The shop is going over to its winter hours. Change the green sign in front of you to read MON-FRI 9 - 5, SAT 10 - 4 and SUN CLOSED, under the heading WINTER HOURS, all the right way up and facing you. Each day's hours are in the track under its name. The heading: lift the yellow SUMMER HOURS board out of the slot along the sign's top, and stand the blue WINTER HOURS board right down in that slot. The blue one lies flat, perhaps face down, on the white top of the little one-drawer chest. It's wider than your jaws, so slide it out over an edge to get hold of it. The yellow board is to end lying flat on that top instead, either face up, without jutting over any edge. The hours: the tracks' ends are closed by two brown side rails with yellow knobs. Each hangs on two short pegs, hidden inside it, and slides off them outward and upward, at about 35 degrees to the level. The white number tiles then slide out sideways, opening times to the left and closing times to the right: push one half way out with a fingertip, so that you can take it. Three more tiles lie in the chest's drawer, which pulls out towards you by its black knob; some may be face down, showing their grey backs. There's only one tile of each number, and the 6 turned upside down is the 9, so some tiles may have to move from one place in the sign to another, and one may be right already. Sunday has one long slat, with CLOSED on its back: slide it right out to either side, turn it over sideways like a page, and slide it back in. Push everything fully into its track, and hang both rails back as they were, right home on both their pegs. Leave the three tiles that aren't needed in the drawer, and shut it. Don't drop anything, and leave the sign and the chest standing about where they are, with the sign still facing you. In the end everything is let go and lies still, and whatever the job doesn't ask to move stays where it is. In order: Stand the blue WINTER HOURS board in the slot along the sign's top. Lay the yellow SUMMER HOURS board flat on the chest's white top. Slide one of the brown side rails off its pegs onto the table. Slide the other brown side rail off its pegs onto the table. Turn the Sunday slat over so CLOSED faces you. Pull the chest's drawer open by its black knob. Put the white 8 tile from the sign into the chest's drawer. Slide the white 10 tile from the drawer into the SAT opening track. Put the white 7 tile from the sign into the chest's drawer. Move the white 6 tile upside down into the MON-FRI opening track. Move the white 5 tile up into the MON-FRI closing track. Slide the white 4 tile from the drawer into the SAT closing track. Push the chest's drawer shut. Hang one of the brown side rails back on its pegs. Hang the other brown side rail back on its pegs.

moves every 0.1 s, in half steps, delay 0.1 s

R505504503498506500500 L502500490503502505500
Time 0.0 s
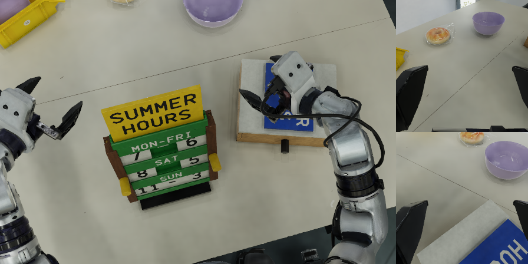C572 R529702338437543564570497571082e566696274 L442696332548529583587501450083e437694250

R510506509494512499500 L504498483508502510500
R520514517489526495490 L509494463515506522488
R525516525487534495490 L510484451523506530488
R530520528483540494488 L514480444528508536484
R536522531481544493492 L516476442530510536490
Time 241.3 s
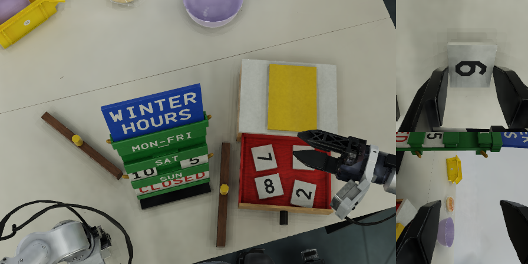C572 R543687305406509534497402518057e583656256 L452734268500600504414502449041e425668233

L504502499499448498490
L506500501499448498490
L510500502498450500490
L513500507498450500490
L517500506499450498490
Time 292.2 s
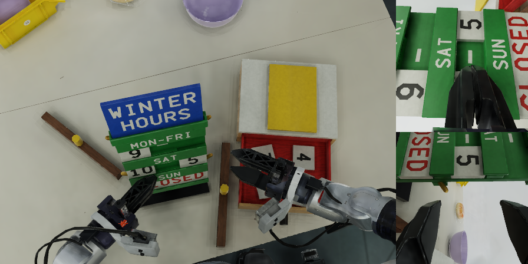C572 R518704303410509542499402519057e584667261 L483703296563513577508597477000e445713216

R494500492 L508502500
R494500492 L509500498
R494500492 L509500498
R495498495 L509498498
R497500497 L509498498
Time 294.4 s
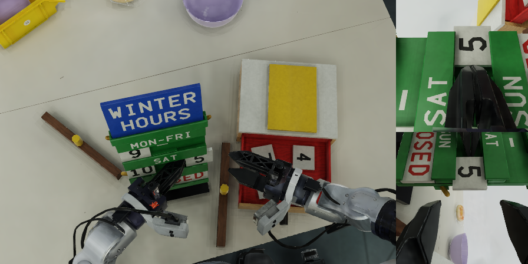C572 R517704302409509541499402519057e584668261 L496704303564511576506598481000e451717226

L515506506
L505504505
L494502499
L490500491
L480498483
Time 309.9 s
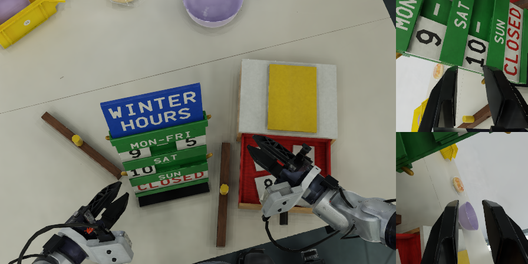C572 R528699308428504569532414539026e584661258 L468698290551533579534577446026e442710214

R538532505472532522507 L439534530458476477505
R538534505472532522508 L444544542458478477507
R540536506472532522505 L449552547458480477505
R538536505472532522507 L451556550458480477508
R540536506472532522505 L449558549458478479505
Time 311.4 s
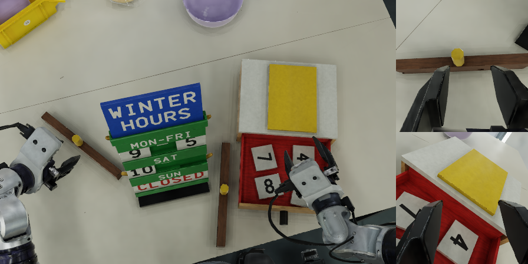C572 R549718309481531593587461530053e585666258 L440723314545569557578501438039e435698243

R511516497482522516500 L484510508490494498500
R511516497477524519500 L489502502
R505514495482518514500 L495494503
R503512495482520516500 L495494503
R503512495479524518500 L495492505e492486498
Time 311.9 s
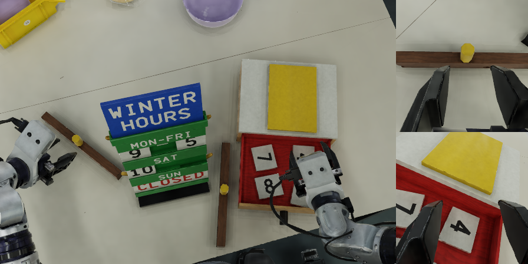C572 R551721308493541591594473520053e585666258 L439725314545570555580496440039e436696246

R505512495474530521500 L495492505e490486498
R506512493472530522500 L501492504
R506512493472532522500 L503496503
R506512493472532522500 L498496501
R504512493477528519500 L498496501
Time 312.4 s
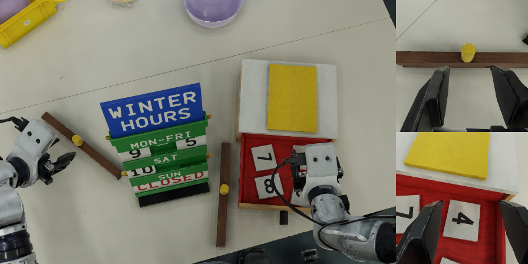C572 R553722308507558581599489499053e584665259 L438724314544571555580497440039e435695246

R502512492479524518500 L498496501
R498506493487514511500
R495502497492506506500
R493500496
R494498501
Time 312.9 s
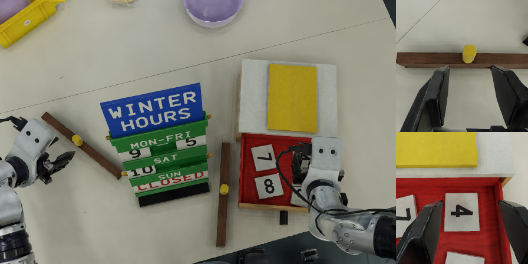C572 R553723307512566574599495489053e584665260 L438724314544571555580497440039e435694246

R494498501
R494498501
R494498501
R494498501
R496500501
hold
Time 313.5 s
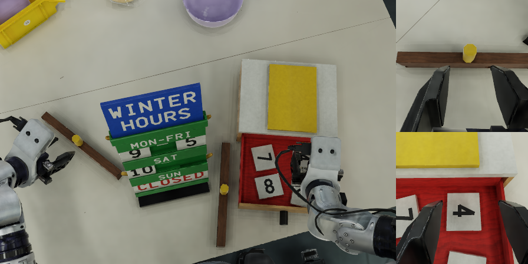C572 R552723307511566574599496489053e584665260 L438724314544571555580497440039e435694246

hold
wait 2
R498506500
R497512497
R495526495
R496534493
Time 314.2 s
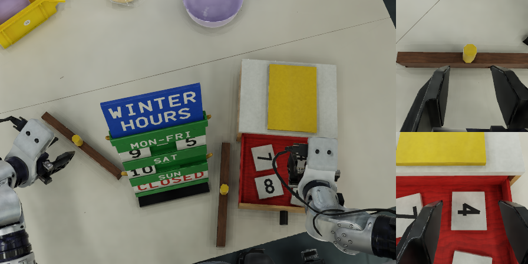C572 R551725306510566575599497490053e584668261 L438724314544571555580497440039e435694246

R498538493
R505534495
R507526496
R507518498
R505510497
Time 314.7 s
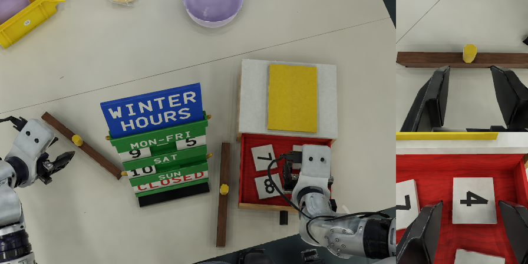C572 R550731305510566575599497490053e584674262 L438724314544571555580497440039e435694246

R504506499
R503504497500502498460
R503504497500502500460
R503504497500502500460
R503504497498500500460
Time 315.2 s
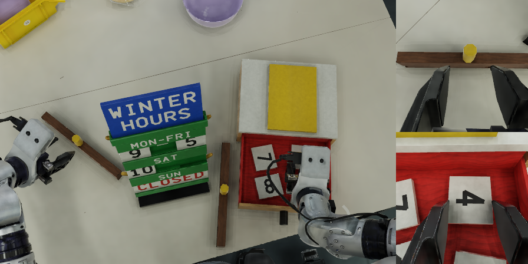C572 R550732305511565575599497489041e584675262 L438724314544571555580497440039e435694246

R503504497499500498460
R503504497
R503492497
R503482497
R499460494
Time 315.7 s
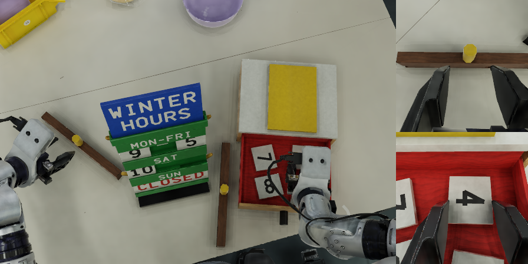C572 R551731305512565575599495489041e584673262 L438724314544571555580497440039e435694246

R495442495
R488442499509492498490
R481454502514484495490
R475464508521474489490
R476464513529470482490
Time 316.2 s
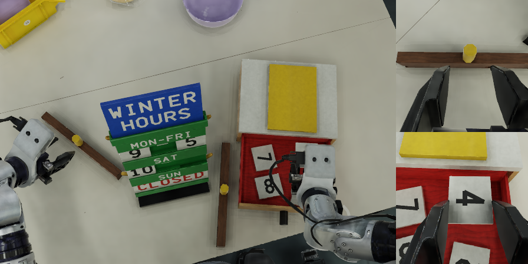C572 R550722304509561579600491496041e584667260 L438724314544571555580497440039e435694246

R474468512531468481490
R475470510532466479490
R477470511529466480490
R476470513530466478490
R476470513529466480490
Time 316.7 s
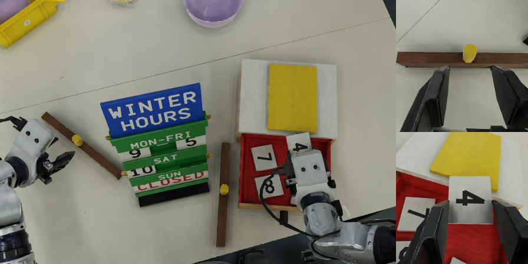C572 R547717307496542591596475516041e584666259 L438724314544571555580497440039e435694246

R478470513530466478490
R481470512530466478490
R480470514530466478490
R480470514529466480490
R482468514529466480490
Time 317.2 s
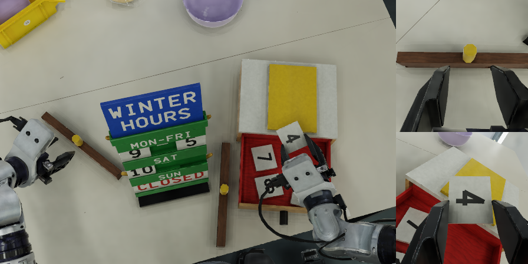C572 R544712310478525594584456531041e585665258 L438724314544571555580497440039e435694246

R484466515529468480490
R482466514529468480490
R478468513531466481490
R477466511531466481490
R472472506531466481490
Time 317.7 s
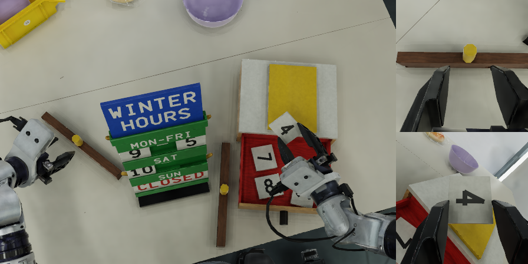C572 R542707314458511590567437538041e585664258 L438724314544571555580497440039e435694246

R467476500531466481490
R464480495531466481490
R461482492531466481490
R456488485531466481490
R453492482531466481490
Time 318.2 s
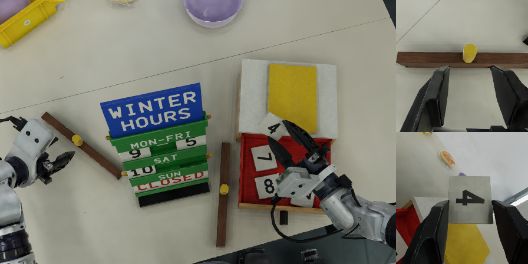C572 R536705314438500578547420538041e584666259 L438724314544571555580497440039e435694246

R450498478532466479490
R450500476531468481490
R465498483522478487490
R468496486519482488490
R470496487517484490490
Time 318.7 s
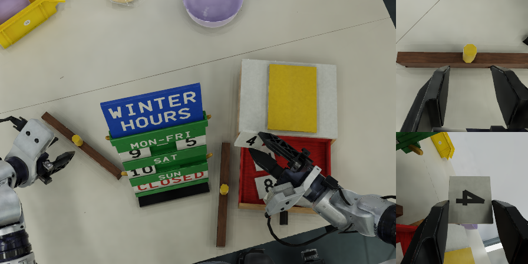C572 R528706310423497564528409530041e584670261 L438724314544571555580497440039e435694246

R468496486516482492490
R472496487514484493490
R478494490514488495490
R481496493512490495490
R481494495511490497490
